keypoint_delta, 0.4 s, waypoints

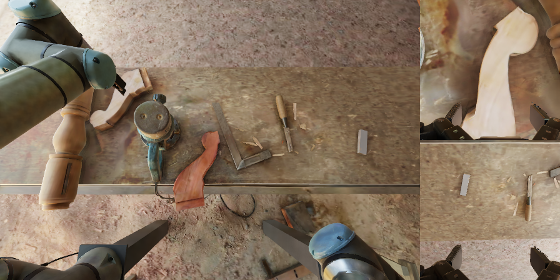R 499 253 123, -2 88 48, -100 -2 1, 88. L -371 569 368, 0 100 -1, -96 0 29, 88. Camera 669, 0 96 28, 100 0 0

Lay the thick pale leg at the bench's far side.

L501575501499499499499500501
